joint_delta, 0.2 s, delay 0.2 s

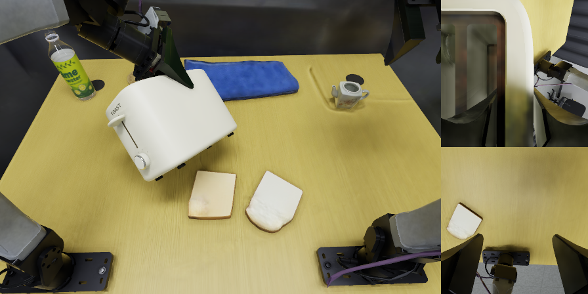R joints -10 86 110 -88 -6 -11, 275 -347 316, 44 3 -90, 4 -100 -2, 87. L joints -21 99 88 -51 41 -28, 308 62 226, 10 -74 -66, -10 -67 74, 36. Camera -81 -9 557, 58 -1 -82, -2 -100 0

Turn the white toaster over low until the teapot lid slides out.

L563461413601659340464
